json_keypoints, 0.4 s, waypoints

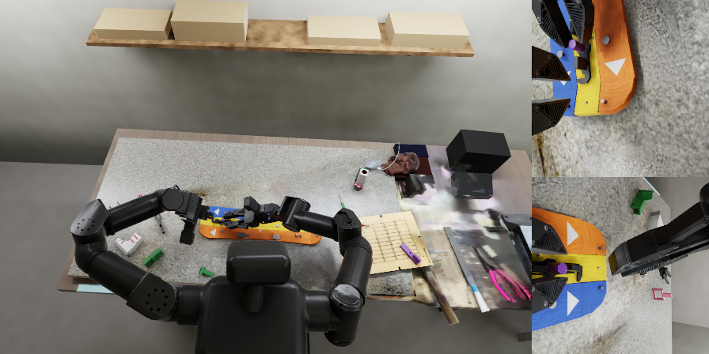R 427 166 40, 2 88 -47, 100 -2 -1, 26. L 428 244 86, 32 -6 -94, 16 99 0, 20. Camera -151 -37 1344, 53 2 -85, 5 -100 0
{"right": {"points": [425.0, 59.8, 96.6, 404.1, 166.3, 40.6, 450.1, 165.2, 40.2]}, "left": {"points": [388.7, 250.8, 199.1, 430.9, 263.9, 85.7, 424.3, 224.2, 85.8]}}

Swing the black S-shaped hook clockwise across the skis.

{"right": {"points": [427.9, 60.7, 133.4, 406.9, 168.0, 78.6, 454.0, 166.8, 78.5]}, "left": {"points": [388.8, 250.9, 199.3, 431.1, 263.7, 86.0, 424.6, 224.5, 86.1]}}
